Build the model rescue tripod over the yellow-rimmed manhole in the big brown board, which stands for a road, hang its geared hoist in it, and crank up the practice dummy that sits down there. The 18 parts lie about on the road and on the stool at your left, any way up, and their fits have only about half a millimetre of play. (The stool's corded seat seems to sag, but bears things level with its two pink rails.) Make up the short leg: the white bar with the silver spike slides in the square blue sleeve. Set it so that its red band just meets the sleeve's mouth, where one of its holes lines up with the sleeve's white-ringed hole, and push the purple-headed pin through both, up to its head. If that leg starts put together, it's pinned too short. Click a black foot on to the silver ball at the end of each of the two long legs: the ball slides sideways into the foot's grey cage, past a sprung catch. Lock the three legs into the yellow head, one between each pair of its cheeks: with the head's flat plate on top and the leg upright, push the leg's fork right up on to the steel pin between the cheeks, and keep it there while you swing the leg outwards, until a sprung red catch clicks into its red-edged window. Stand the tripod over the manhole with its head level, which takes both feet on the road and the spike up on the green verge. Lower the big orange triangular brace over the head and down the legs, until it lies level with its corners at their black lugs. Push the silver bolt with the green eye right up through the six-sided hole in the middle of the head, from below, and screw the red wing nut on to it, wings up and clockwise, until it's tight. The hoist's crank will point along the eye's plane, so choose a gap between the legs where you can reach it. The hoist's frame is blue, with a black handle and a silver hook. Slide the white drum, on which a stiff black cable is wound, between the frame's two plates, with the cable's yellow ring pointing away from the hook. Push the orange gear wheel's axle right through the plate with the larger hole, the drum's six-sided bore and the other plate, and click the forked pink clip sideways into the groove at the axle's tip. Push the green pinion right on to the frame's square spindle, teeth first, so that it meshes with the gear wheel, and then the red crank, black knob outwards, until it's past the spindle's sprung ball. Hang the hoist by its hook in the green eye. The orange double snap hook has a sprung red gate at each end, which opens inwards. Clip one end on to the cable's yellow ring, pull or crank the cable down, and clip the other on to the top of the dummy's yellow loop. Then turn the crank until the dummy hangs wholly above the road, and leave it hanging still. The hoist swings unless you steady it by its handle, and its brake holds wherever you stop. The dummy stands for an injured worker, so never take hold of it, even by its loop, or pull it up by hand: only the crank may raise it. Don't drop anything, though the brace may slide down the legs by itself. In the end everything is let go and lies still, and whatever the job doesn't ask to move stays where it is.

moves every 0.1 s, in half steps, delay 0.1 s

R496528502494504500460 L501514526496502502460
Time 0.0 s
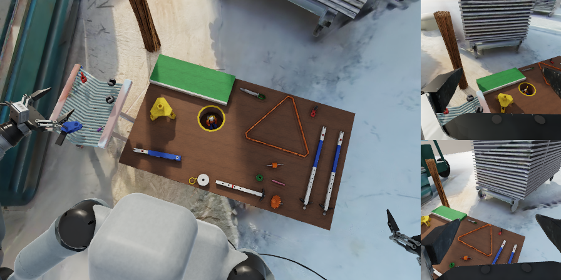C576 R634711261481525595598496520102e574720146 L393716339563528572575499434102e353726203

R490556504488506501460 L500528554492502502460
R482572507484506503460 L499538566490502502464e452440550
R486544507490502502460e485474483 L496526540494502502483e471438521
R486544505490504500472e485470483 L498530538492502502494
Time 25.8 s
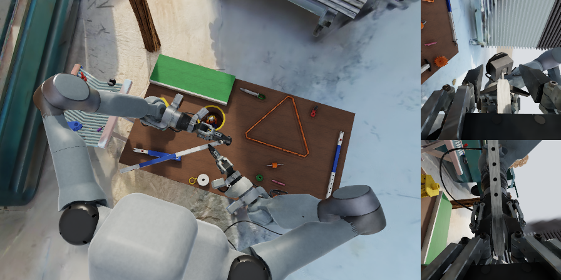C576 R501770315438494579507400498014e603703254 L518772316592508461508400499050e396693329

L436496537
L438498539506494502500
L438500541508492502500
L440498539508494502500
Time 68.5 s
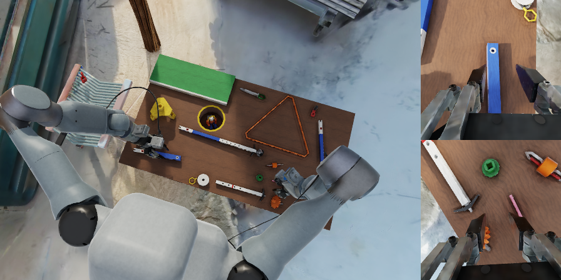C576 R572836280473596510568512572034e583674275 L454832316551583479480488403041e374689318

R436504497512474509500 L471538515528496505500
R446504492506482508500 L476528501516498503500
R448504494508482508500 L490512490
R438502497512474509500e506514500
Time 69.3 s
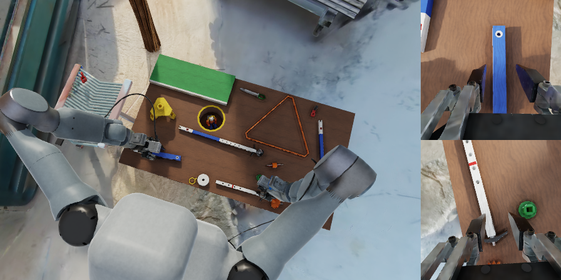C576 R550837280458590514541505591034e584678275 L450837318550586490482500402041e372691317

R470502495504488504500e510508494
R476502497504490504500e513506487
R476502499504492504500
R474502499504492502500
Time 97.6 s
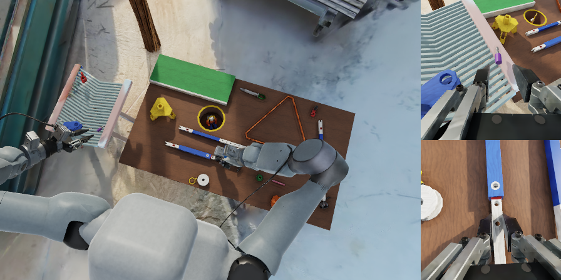C576 R509845315452587513528501596014e578698284 L383793331558564550572489431032e348660260

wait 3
L502502502
L504506504502496500500
L506508504504496502500
L510506500504498500500e491512482
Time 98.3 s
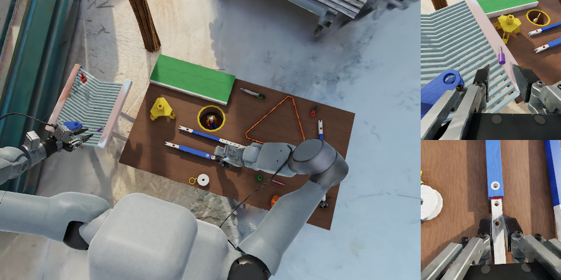C576 R509845315452587513528501596014e578698284 L383794332556564553573492432032e347661259

L512504501504498500500e489514478
L508506506
L512506503502496500500
L508506502
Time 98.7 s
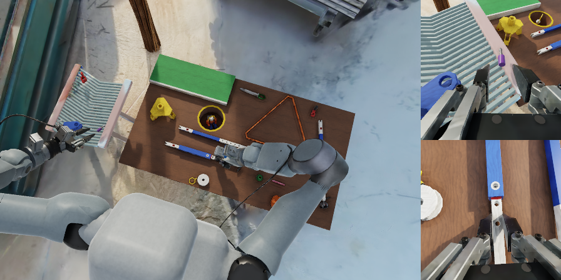C576 R509845315452587513528501596014e578698284 L384795333554563555575494434032e345663257

L510506500502498500500e493512486
L508506504e491516482
L510506504
L510504504
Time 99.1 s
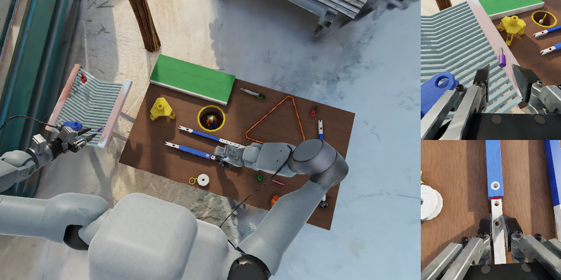C576 R509845315452587513528501596014e578698284 L385796334554562557575495434032e345665256

L508506504
L508506504
L508506506
L506506506e493514488
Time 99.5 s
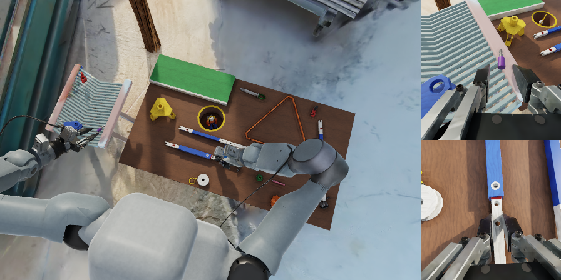C576 R509845315452587513528501596014e578698284 L387798335554562556575494434032e344666256

L506506506e493516486
L504506508
L504506508
L504506506
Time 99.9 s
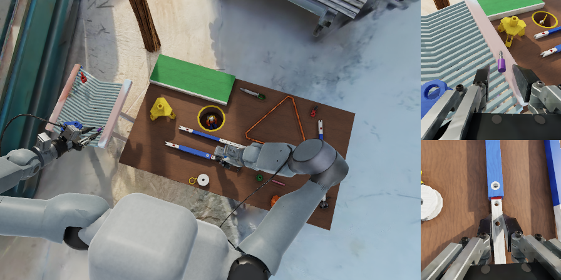C576 R509845315452587513528501596014e578698284 L388799336554562556575494434032e343669255

L504504506
L506506506
L506506506
L504506506
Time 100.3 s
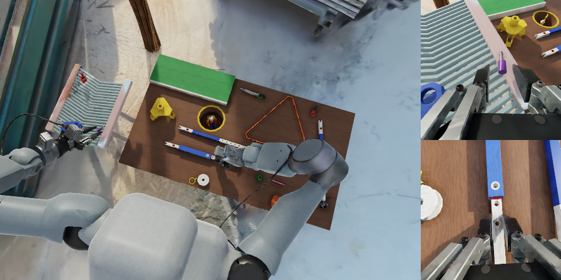C576 R509845315452587513528501596014e578698284 L389800337554562556575494434032e343670256

L502502504502500500468
L500500502502500500468
L500500500500500500479
L500500500500500500490
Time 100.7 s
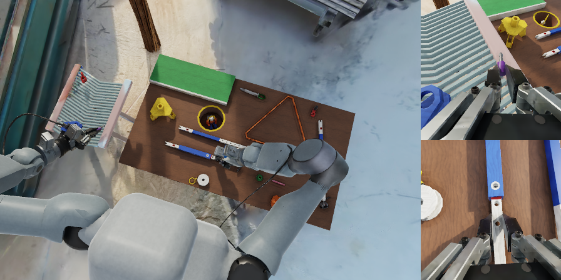C576 R509845315452587513528501596014e578698284 L389800337554562557575495434010e343669255

L500500500500500500490
L500500500500500500490
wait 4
L510470496502506504490
L520440491504510506490
L541462482510520508490
L561504471513530511490
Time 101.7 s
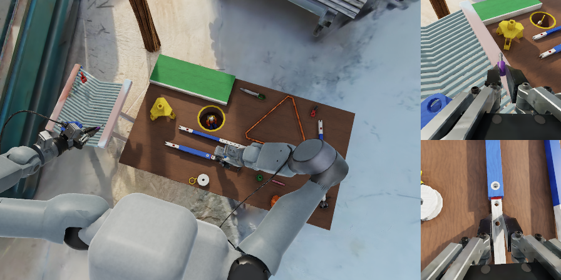C576 R509845315452587513528501596014e578698284 L394794335556563554568503426010e343667254

L569526467513532511490
L565524469515530511490
L565520471517530511490
L563516473516530509490
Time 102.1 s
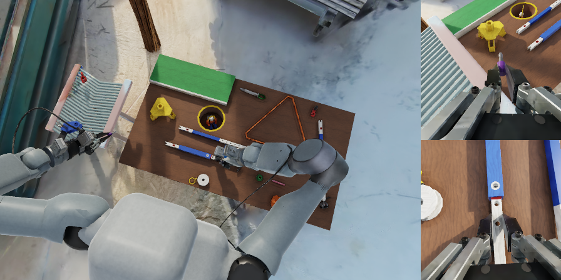C576 R509845315452587513528501596014e578698284 L404799330561563549551516415010e343670256

L563510479516530509490
L559508483518530509490
L560502489520530507490
L560500491520528507490
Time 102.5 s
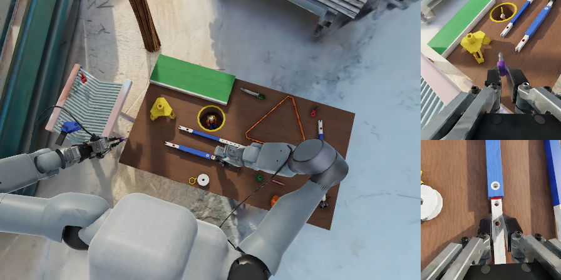C576 R509845315452587513528501596014e578698284 L416801326567561543529531410010e341674259

L558498495522528507490
L560496495522528505490
L556496495522528505490
L554496496522528505490
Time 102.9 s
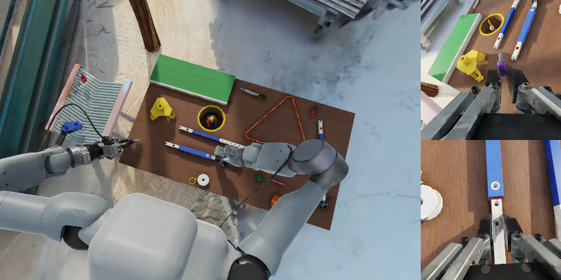C576 R509845315452587513528501596014e578698284 L427801325572558538509547412010e340679261

L552496498522528505490
L550494498522528505490
L548492498524528505490
L546492498524528505490e501518522
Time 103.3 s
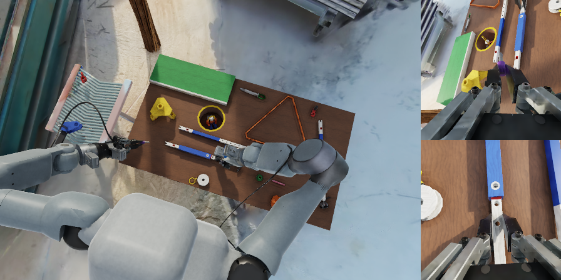C576 R509845315452587513528501596014e578698284 L438800325577555531486562423010e340685265

L546494498524528503490e501520522
L542496496524528503490
L538496500524526505490
L536494502524526505490
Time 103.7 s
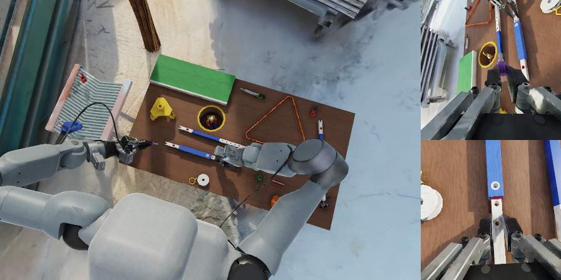C576 R509845315452587513528501596014e578698284 L447799323581553524470574439010e340690268

L540494502524528503490
L538496500524528503490
L536496500524528503490
L534496500524528501490
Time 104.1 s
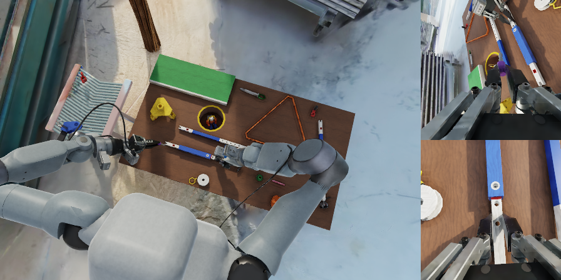C576 R509845315452587513528501596014e578698284 L454799323584552517458581458010e340695270

L534498500524528501490
L532500501524526501490
L530498499524526501490
L528500499524528501490
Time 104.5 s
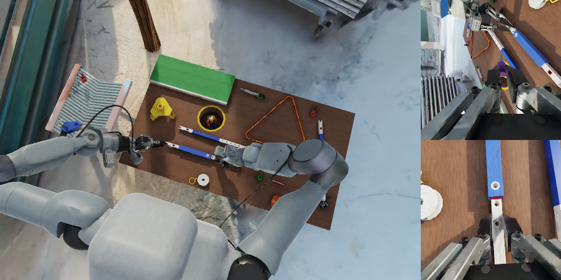C576 R509845315452587513528501596014e578698284 L461799321586551507451586485010e341701274

L518498501514516499490
L514498503512514499490
L514502499516518501490
L518500501516516499490
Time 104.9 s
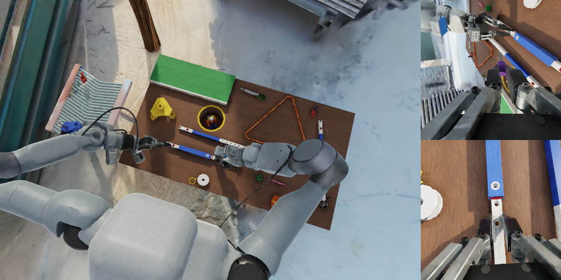C576 R509845315452587513528501596014e578698284 L465799321586550502449586501010e342704276

L510498500508508500490
L508500500506508500490
L510500500508510500490
L512500499510510500490
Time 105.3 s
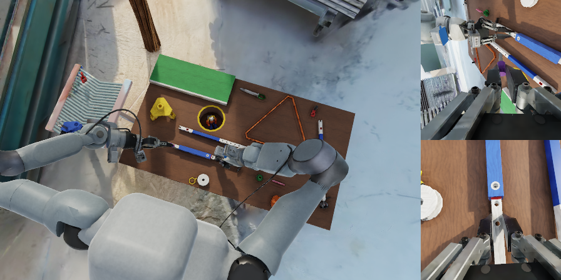C576 R509845315452587513528501596014e578698284 L466800321586550499450586508010e342707277

L510500500510512500490
L510500500508512500490
L506500504506506500490
L502498502
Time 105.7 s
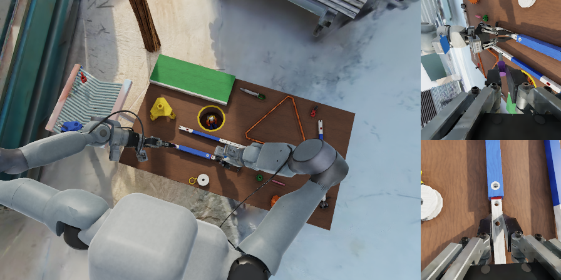C576 R509845315452587513528501596014e578698284 L468800320586551496451585516010e343709279

hold
hold
hold
L512500499510512500490
L522502495520524499490
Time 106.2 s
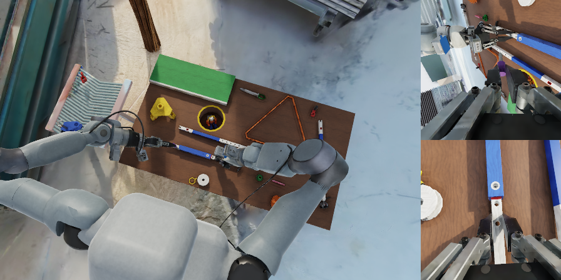C576 R509845315452587513528501596014e578698284 L469800320586551494451585521010e344710280

L528504497524528499490
L524508499522528499490
L524508499522530499490
L522510501522530499490
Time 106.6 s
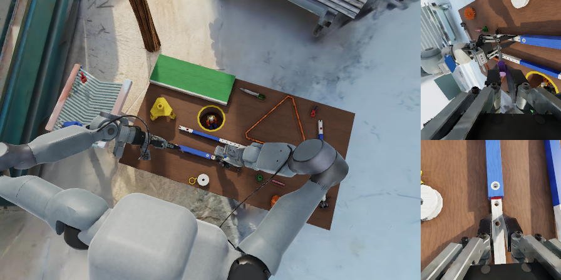C576 R509845315452587513528501596014e578698284 L474802318584552484459580545010e347716284

L522510501522528499490
L520512501522528499490
L520512499522530499490
L520514497520530499490
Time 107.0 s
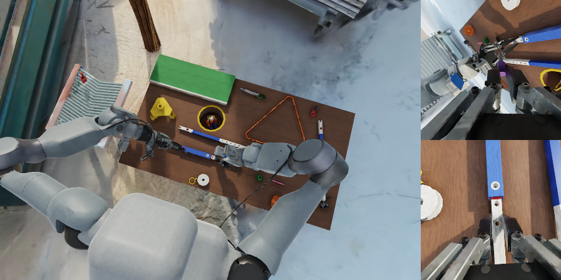C576 R509845315452587513528501596014e578698284 L479804317579555474474569567010e351722290

L518516497520530497490
L518518497520530497490
L518518501520528497490
L518516499520528497490
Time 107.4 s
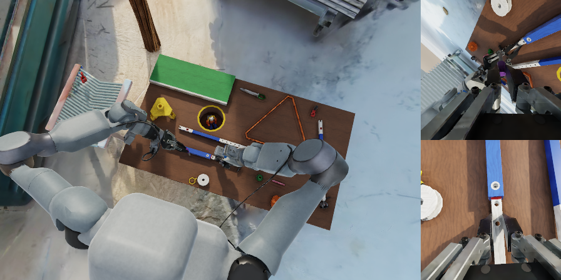C576 R509845315452587513528501596014e578698284 L482808315574558465491559580010e357727296

L516518499520530499490
L518518499520530499490
L520518501520530497490
L518520501520532497490
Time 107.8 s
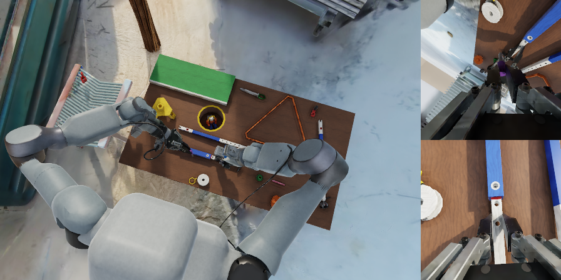C576 R509845315452587513528501596014e578698284 L486812314566563458512546588010e364730302

L518520503518532497490
L518520505518530499490
L516522505520530499490
L518520503520532497490
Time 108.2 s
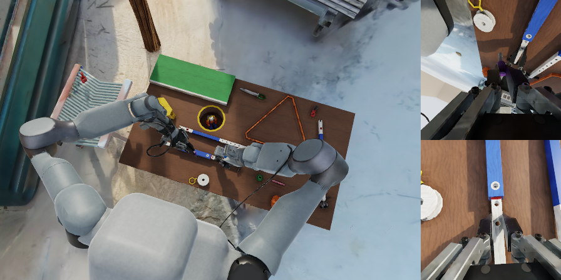C576 R509845315452587513528501596014e578698284 L489816314556568453533533588010e372732309

L518522505518532497490
L518524507518530499490
L516524509518530499490
L516522507518532499490
